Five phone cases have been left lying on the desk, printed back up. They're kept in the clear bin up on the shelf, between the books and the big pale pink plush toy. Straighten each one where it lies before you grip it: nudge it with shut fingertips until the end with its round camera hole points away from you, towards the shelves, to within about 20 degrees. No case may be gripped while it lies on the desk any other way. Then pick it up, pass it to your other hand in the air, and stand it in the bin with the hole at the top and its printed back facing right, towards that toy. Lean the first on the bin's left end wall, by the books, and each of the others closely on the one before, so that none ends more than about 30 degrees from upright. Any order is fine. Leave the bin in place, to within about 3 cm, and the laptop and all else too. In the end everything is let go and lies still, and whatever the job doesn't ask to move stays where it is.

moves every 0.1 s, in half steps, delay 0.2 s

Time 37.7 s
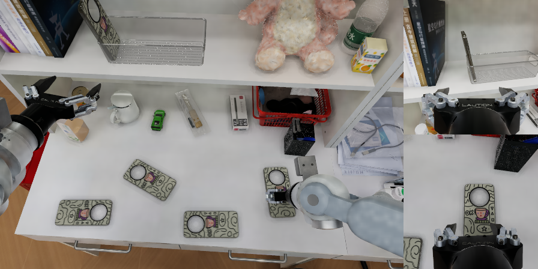C561 R557718311492595531599505510070e620595244 L433621351521536591598495479101e353605222

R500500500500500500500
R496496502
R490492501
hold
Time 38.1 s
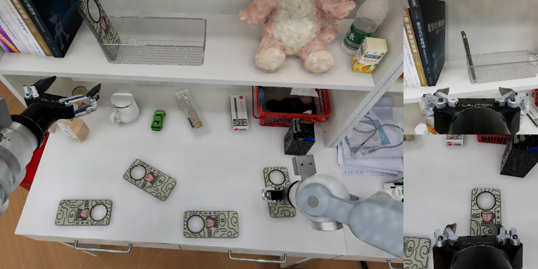C561 R554715311489594533599507512070e620594243 L433621351521536591598495479101e353605222

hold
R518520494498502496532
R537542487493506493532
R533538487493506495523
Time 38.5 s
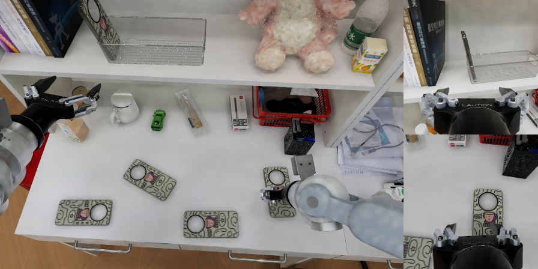C561 R554715311489594533599508512074e620594243 L433621351521536591598495479101e353605222

R527534491493504495507
R525536492495504494500
R527538489495504494500
R517524492
